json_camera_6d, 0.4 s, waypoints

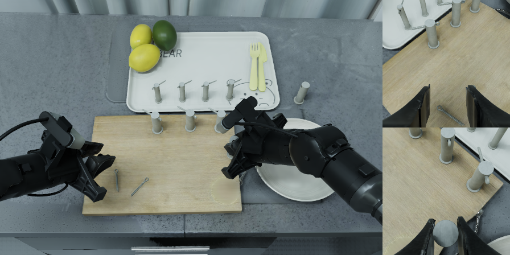R 84 34 682, -43 3 90, 68 -65 34, 19. L -160 50 628, 54 -11 84, 70 61 -36, 29. Camera 705, -1 -51 -86
{"right": {"position": [0.084, 0.034, 0.682], "rotation": [-0.595, -0.760, -0.261, 0.679, -0.649, 0.342], "gripper": 0.019}, "left": {"position": [-0.160, 0.050, 0.628], "rotation": [0.472, -0.781, -0.408, 0.700, 0.614, -0.365], "gripper": 0.029}}

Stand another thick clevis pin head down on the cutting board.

{"right": {"position": [0.073, 0.051, 0.694], "rotation": [-0.577, -0.769, -0.275, 0.676, -0.639, 0.366], "gripper": 0.000}, "left": {"position": [-0.160, 0.049, 0.629], "rotation": [0.471, -0.782, -0.408, 0.701, 0.612, -0.364], "gripper": 0.029}}
